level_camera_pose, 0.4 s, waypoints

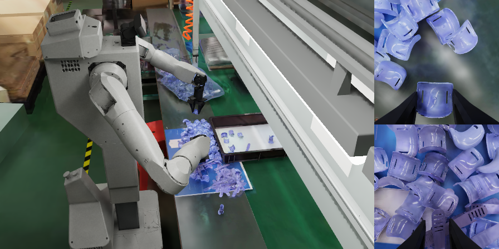R 48 1258 1488, -9 91 41, 97 0 22, 26. L 56 1245 1964, -12 97 -20, -88 -1 48, 38. Camera 1304, 0 56 83, 100 0 0
R512814622491591541597500522026 L514811741488597480412499548038

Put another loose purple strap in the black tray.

R512817622490591541597500523000 L514811741488597480412499548015
